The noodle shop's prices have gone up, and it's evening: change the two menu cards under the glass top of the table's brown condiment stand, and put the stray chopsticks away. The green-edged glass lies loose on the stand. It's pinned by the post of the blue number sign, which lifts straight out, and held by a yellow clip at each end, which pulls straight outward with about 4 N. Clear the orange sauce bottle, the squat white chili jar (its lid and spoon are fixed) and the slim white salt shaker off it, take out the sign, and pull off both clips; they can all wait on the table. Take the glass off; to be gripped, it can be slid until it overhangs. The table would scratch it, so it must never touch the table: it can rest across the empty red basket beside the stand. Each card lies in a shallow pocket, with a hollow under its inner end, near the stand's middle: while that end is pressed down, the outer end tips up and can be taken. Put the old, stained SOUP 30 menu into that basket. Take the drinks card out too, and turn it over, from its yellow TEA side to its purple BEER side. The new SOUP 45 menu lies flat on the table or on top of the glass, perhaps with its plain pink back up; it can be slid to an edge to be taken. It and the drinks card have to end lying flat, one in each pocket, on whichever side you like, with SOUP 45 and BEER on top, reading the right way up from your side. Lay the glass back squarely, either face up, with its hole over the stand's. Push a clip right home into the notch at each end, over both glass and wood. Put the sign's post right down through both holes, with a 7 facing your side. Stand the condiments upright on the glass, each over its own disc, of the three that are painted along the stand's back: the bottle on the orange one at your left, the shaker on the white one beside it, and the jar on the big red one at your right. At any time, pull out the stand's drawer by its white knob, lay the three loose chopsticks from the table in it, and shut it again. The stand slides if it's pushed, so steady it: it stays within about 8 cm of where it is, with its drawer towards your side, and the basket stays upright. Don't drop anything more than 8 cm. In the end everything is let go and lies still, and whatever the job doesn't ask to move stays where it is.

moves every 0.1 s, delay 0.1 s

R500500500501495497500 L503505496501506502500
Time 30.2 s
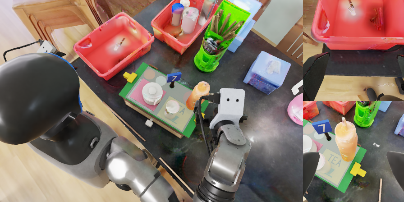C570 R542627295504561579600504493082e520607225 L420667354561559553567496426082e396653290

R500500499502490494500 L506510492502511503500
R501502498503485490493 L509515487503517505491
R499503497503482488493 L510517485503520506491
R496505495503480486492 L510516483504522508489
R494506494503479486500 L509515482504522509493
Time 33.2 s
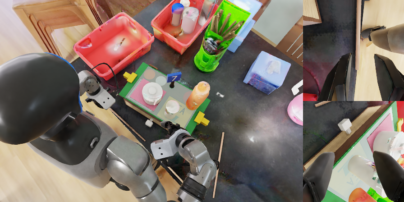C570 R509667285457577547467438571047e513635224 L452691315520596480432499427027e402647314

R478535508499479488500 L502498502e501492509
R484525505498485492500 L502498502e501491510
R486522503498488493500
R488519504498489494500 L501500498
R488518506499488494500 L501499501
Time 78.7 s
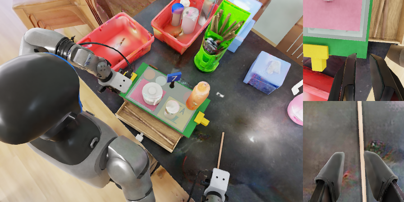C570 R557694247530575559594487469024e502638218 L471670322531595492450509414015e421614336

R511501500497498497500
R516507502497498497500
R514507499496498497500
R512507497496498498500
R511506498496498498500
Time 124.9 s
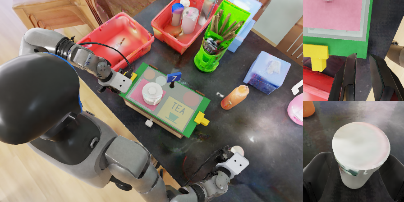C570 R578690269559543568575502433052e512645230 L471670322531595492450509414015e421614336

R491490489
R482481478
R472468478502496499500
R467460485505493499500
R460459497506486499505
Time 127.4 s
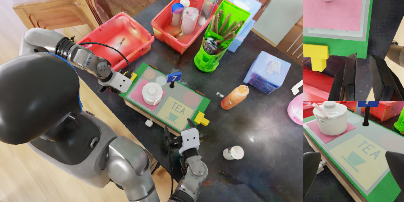C570 R520666293471528591595504530079e506634218 L471670322531595492450509414015e421614336

R480508526500484501500
R482507524500485500500
R484506519499487500500
R485504517500488501500
R487502516500488500500
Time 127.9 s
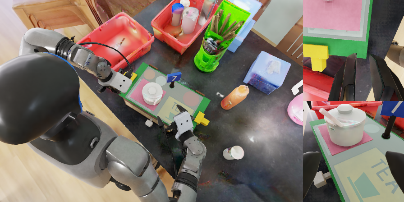C570 R512668304451527583587503550079e513639227 L471670322531595492450509414015e421614336

R489502513500490500500
R493502507499494500500
R495499506500495500500
R495497505500495500500
R495495507501494500500
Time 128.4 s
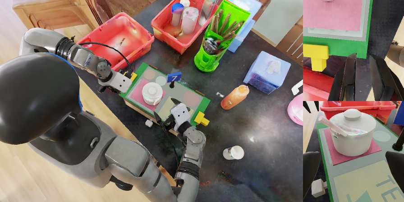C570 R509668308441527576580503560079e517642233 L471670322531595492450509414015e421614336

R495496506501494500500
R495495506501495500500
R495495506501495500500
R496496505500496500500
R498496504
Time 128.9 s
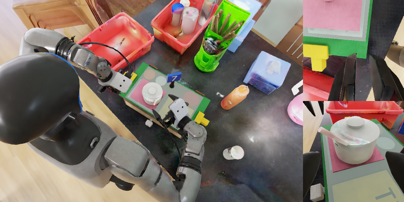C570 R507667311436526572575502566079e518642236 L471670322531595492450509414015e421614336

R500498502
R500497502
R500497502
R500497502
R500497502
R500497502
R500497502
R500497502
R500498501
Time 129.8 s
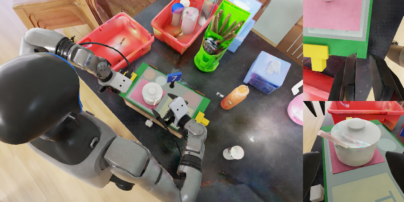C570 R506667311435527571574502568079e519642237 L471670322531595492450509414015e421614336

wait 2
R492502510501500501500
R485505517502499501500
R486507515
R488509511
R489508510
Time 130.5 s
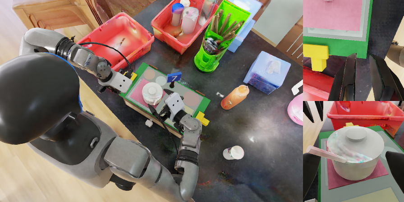C570 R502667316433524571573502568079e518645240 L471670322531595492450509414015e421614336

R489506511
R491505507
R492504506
R493503506
R492502507
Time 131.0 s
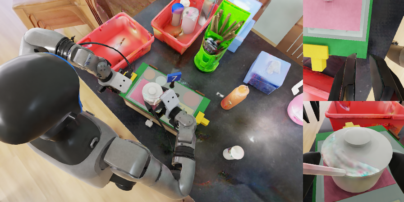C570 R499669319433525570573502568079e518647243 L471670322531595492450509414015e421614336

R493503506
R492503506
R493502506
R495502504500499499464
R497501502500499499464
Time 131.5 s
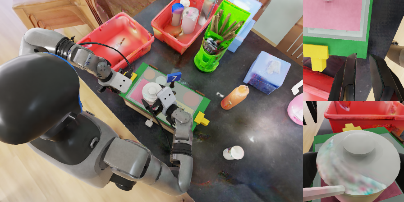C570 R497670322433525570573502568073e517648245 L471670322531595492450509414015e421614336

R498501501500499499478
R498501500500499499486
R498501500500499500486
R498501500500499500486
hold
hold
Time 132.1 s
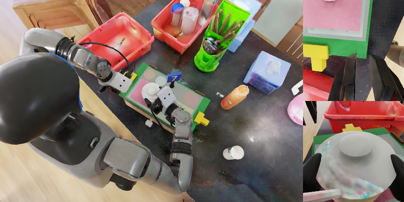C570 R497670322433525570573502569059e517648245 L471670322531595492450509414015e421614336

hold
hold
R500487498500501499490
R502473496500503499490
R509473486501511500490
R516478480504518502490
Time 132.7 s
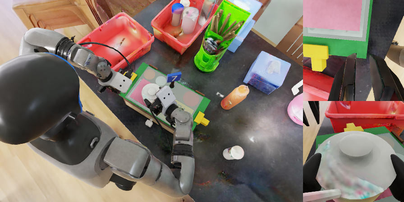C570 R497667320435528571574503567059e517646242 L471670322531595492450509414015e421614336

R521486475504522501490
R524485477506522500490
R524484478507522499490
R525485478506522499490
R526486477505522499490
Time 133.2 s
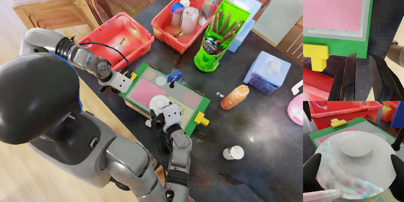C570 R506666307462528588592504539059e509641225 L471670322531595492450509414015e421614336

R526488476505522499490
R527489475505522499490
R528490474504522498490
R528492473503522498490
R528493472503522499490
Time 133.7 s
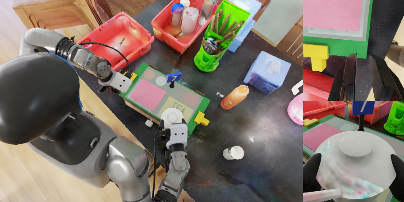C570 R517664295495526597600503505059e496636215 L471670322531595492450509414015e421614336

R529494472503522499490
R531496471502523499490
R531499470501523500490
R531501469501523500490
R532502468501523500490
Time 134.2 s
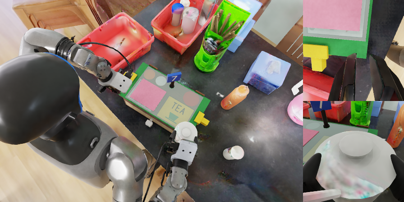C570 R529664283527524593596503471059e486633212 L471670322531595492450509414015e421614336

R532503467500523499490
R523502476500516499490
R523503476500515499490
R526505473500518500490
R522503476500515500490
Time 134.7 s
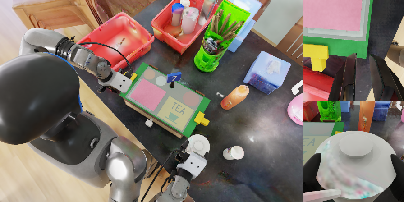C570 R540667272551524582584504446059e481635213 L471670322531595492450509414015e421614336

R523506475499516500490
R526509472499518499490
R523507475499516499490
R523509473499515499490
R525511471499516499490
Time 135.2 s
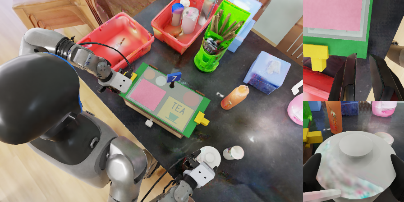C570 R549671263569525568570504429059e481638215 L471670322531595492450509414015e421614336

R524511472499516499490
R524512471498516499490
R526514469498517499490
R526514469498517499490
R525516467498517499490
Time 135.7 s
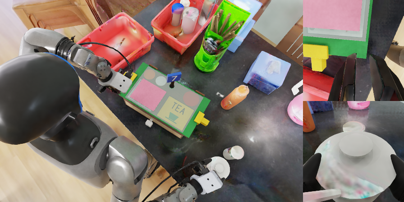C570 R559679254582526552552504415059e483644219 L471670322531595492450509414015e421614336

R525518467498516498490
R524518468497516498490
R517511474496511498490
R511510480496507498490
R509511484497505497490
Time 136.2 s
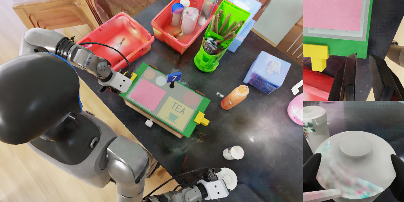C570 R568688245590528534534504406059e488650225 L471670322531595492450509414015e421614336

R508512486498505497490
R507509486497504498490
R506506487497503498490
R505502490497502498490
R503501492498501497490
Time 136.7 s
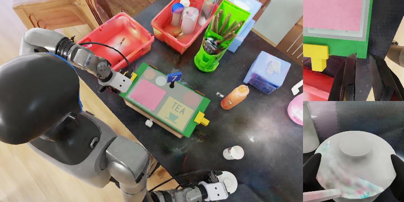C570 R570694242592528528529503404059e492653229 L471670322531595492450509414015e421614336

R502503493
R501506493
R500509493
R498510493497500502490
R496510492497501503490
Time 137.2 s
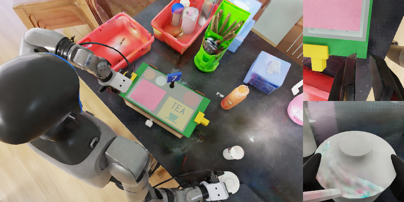C570 R572694242593522529529502404059e494655232 L471670322531595492450509414015e421614336

R495510492497501504490
R495509492497501504490
R495510492498501505490
R495509492498501504490
R495509492498501504490
R495509492497501504490
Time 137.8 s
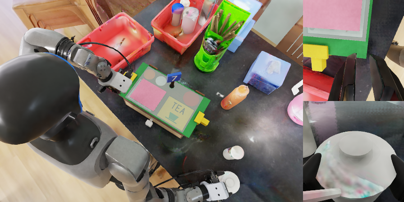C570 R572694242593521529530502404059e495655233 L471670322531595492450509414015e421614336

R495510492497501504490
R495509493497501504490
R495509492497501504490
R495509492498501505490
R495509492498501504490
